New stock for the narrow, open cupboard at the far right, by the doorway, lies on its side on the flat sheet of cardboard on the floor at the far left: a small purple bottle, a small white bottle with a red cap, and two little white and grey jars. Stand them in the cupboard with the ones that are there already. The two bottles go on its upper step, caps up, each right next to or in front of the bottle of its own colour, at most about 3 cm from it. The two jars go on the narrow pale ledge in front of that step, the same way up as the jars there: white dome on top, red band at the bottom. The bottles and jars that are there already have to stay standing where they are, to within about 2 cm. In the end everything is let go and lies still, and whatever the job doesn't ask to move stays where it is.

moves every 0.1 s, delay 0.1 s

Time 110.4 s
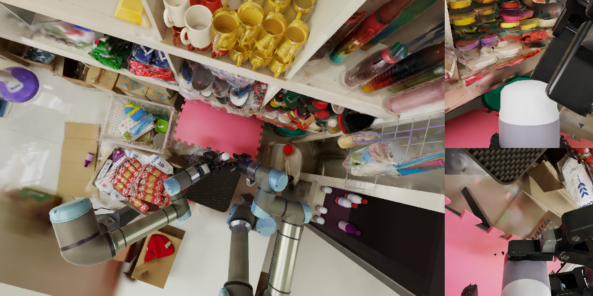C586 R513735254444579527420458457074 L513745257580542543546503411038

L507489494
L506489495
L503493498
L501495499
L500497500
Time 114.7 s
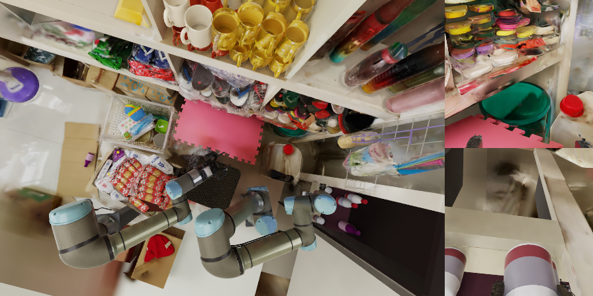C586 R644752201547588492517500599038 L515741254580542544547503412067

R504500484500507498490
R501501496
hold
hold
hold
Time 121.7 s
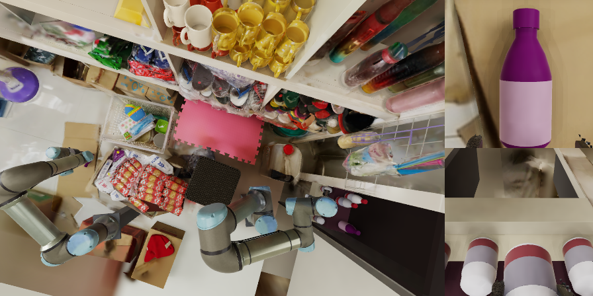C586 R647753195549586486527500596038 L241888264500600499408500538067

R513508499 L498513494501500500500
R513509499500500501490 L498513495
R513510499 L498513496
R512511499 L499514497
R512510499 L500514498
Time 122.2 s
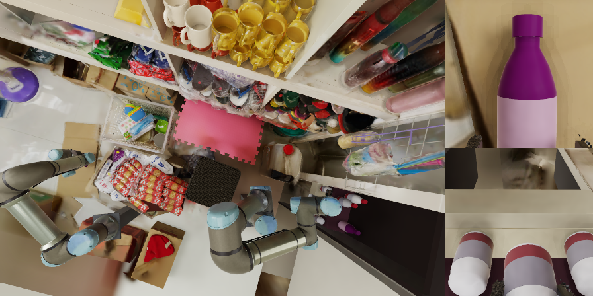C586 R653757194548587486528500596038 L240894262500600500408500538067

R511512498501500500490 L500514499
R510512499 L500514500
R509513499 L500512500
R508514499 L500510500
R507514499 L500506500500500499460
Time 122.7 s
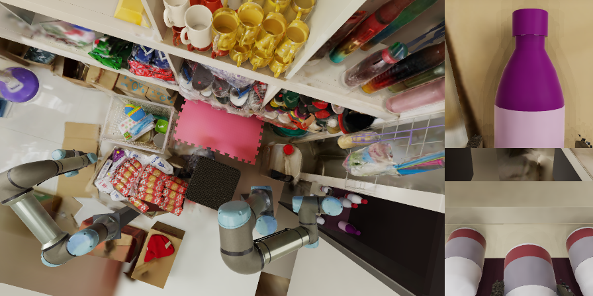C586 R658762194548587487528499596038 L240900262500600500408500538067

R506515499 L500504500500500499460
R505515500 L500501500500500500460
R504516499 L500501499500500500460
R503513500 L500500499500500500460
R502511499 L501500499500500500460
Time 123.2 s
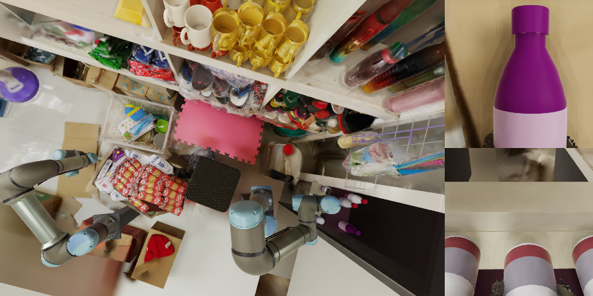C586 R661769193548587487528499596038 L240901262500600500408500538046

R501506500 L501496499500500500460
R500504500 L501491500
R500501500500500501514 L500485500
R500501500500500501508 L499481502
R500500500500500500508 L499481502
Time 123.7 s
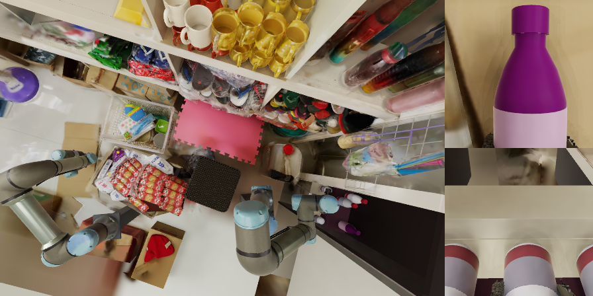C586 R661772193547587487528499596040 L240898261501600500408501538046

L499482502
L499482502
L499482502
R498496501 L499481502
R496491501 L500481502
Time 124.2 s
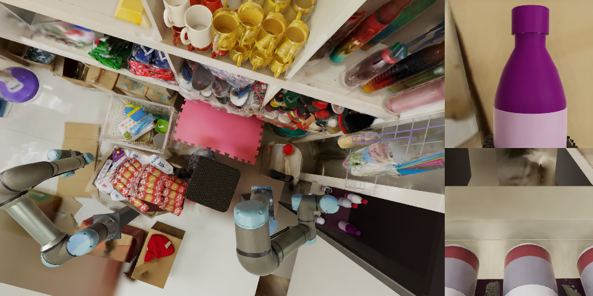C586 R661772193547587487528499596046 L240891261501600500408501538046

R494487502 L500481501
R494486502 L501482502
R493486502 L501482502
R493486502 L502482502
R493487502 L502482502
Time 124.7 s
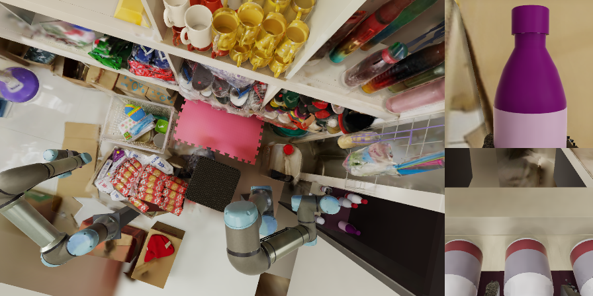C586 R658766194547587487528499596046 L241884261501600500408501538046

R493487502 L503482502
R492487501 L503482502
R491487501 L504482502
R491487501500500500528 L504482502
R491487501500500500528 L504482502
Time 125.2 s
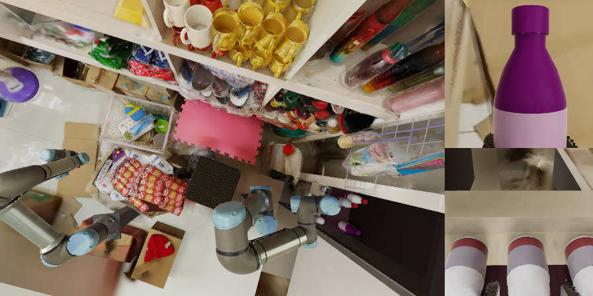C586 R654761194547587487528499596046 L242876261501600500408501538046

R491488501500500500527 L504482502
R490488500499500499515 L504483503
R489489500 L504483502
R489489500 L504482502
R489489500 L504482502
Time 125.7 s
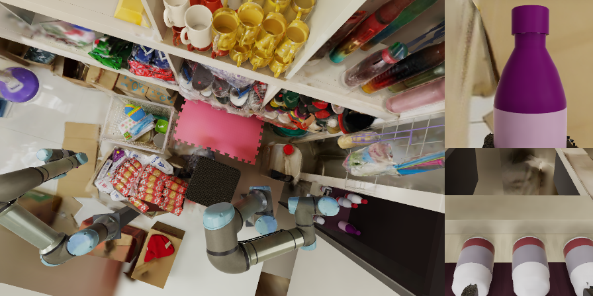C586 R650755195548587486528500596074 L244869262501600500408501538046

R490489500 L504482502
R493492500 L502488502
R497497500 L501493502
L500498502
L499498502
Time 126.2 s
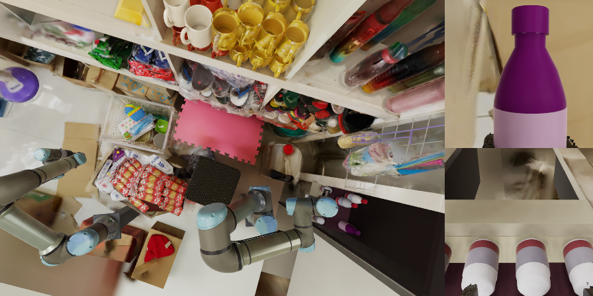C586 R646752195548587486528500596074 L245865262501600500408501538046

L499498502
L499498501
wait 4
L501496502500502500490
L503483507499507501490
L506464514498514503490
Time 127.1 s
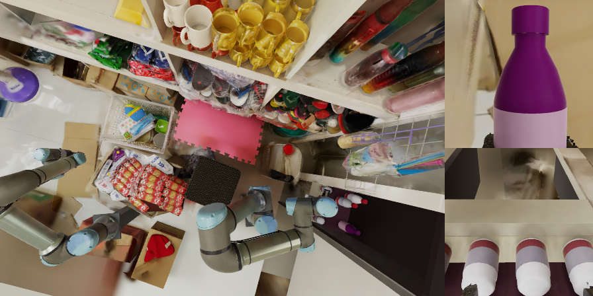C586 R646752195548587486528500596074 L245863262500600500408500540046

L510443520497522504490
L515428521496528505490
L520415520494533505490
L524406515493536506490
L527401510493537506490
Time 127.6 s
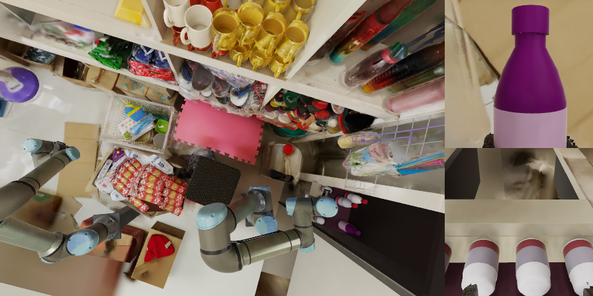C586 R646752195548587486528500596074 L252833271492600495431498573046

L529400502493538506490
L529404494493537505490
L528411487492535505490
L525422483493531504490
L521436482493527504490
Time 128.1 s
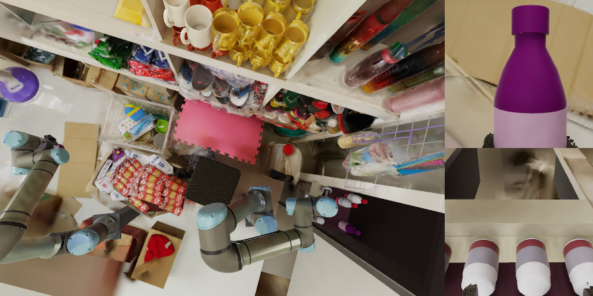C586 R646752195548587486528500596074 L264790269480598492483505598046

L514452484495520503490
L509471490497512502490
L504488495499505501490
L501498499
L500501499
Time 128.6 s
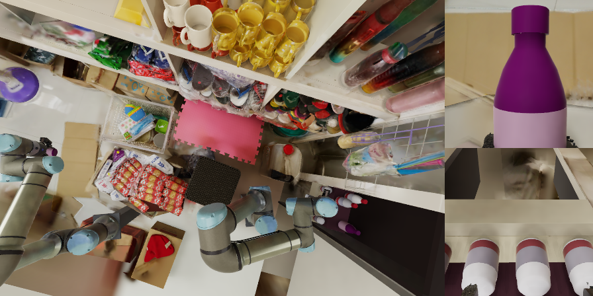C586 R646752195548587486528500596074 L269773264474596492506510599046

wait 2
L504501505500502499490
L514501519502507499490
L531502539504515499490
L551502558507523499490
L573502573510530499490
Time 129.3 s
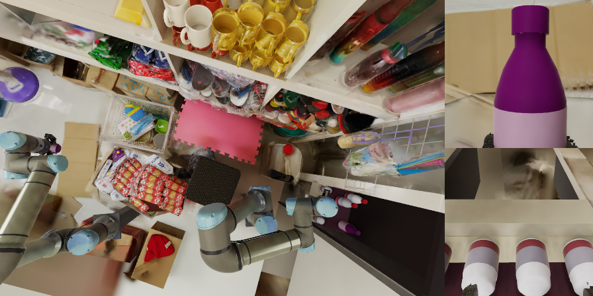C586 R646752195548587486528500596074 L276773273474597498519507598046

L595501582512536498490
L617499584514542498490
L639496580515546499490
L595497548510530500490
L608495541511532500490
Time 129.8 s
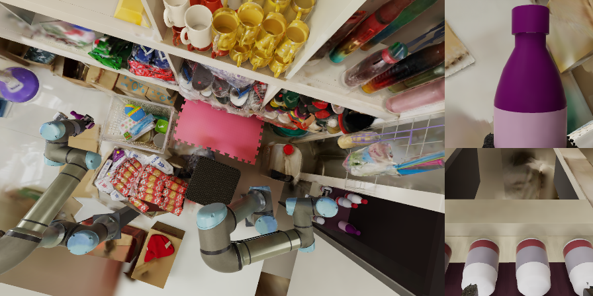C586 R646752195548587486528500596074 L325772308486594531571488569046

L635492537515539500490
L621493530513534500490
L624492515513534500490
L647487502516539500490
L632489500514534500490
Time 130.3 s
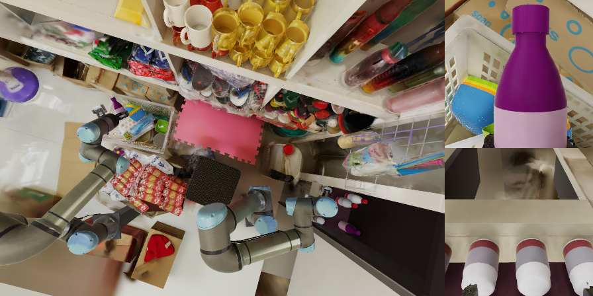C586 R646752195548587486528500596074 L379768320509585552596478520046

L626488484515532499490
L641485468518536498490
L625487469516532499490
L612488458516528499490
L618485443518530498490
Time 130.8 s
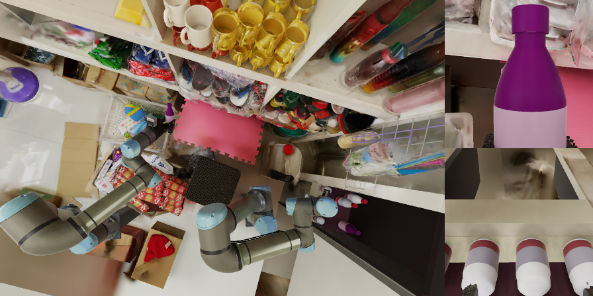C586 R646752195548587486528500596074 L440762310541569559590479462046

L603487448515526498490
L587488445514523498490
L586487436516524497490
L605483414519530495490
L578487425516523495490
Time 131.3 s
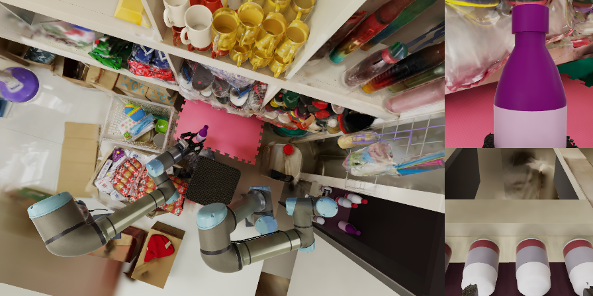C586 R646752195548587486528500596074 L486754282568551552564492423046

L555491442511516496490
L533496463507509498490
L514499485503504500490
L504501496
hold
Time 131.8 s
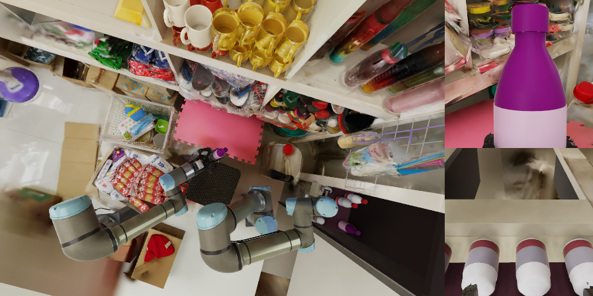C586 R646752195548587486528500596074 L506751262580542543547501412046

hold
hold
R498500507500497500500
R492502526502488502500
R479504554504476504500
R462505579506463507500
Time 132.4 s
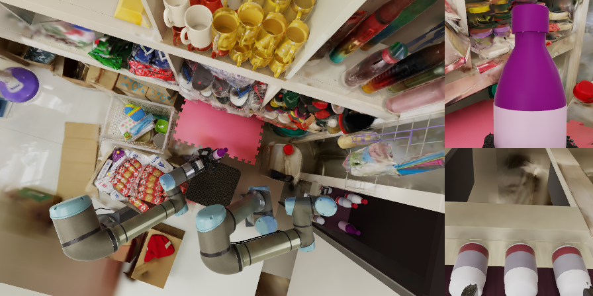C586 R645753200548588492519499598074 L506751262580542543547501412046

R441503597507453508500
R418500604509445508500
R393495603511439508500
R371490593513436509500
R412491555509459506500
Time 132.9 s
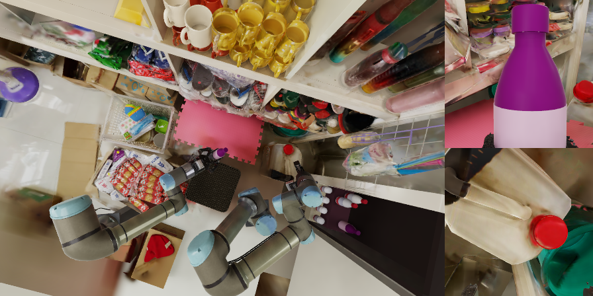C586 R610753245524590536442483580074 L506751262580542543547501412046

R403487540509459506500
R383481531512453506500
R397484526510459505500
R402482510510464506500
R395477498511462507500
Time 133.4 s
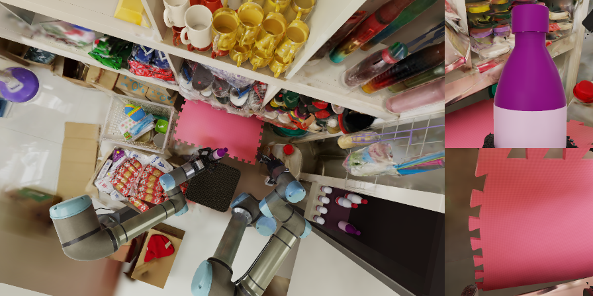C586 R562747262483583553408467521074 L506751262580542543547501412046

R367469488515451510500
R393471478514460509500
R421477477510470507500
R453485483506483504500
R480493492503493502500
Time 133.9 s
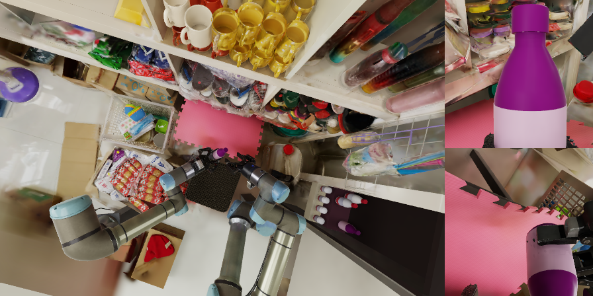C586 R516736256443569545418458461074 L506751262580542543547501412046

R496498498
hold
hold
hold
L503496498
L506493495
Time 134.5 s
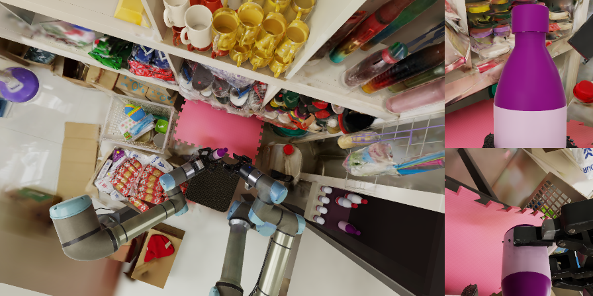C586 R513735255441567545420458457074 L506751262580542543547501412046

L509490492
L509487491
L509487492
L509487492500500499490
L509487492
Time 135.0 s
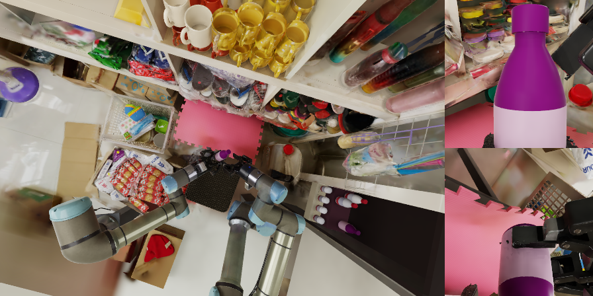C586 R513735255441567545420458457074 L509748259580542543547501412046

L509487492
L509487492
L509488492
L508488493
L507489494
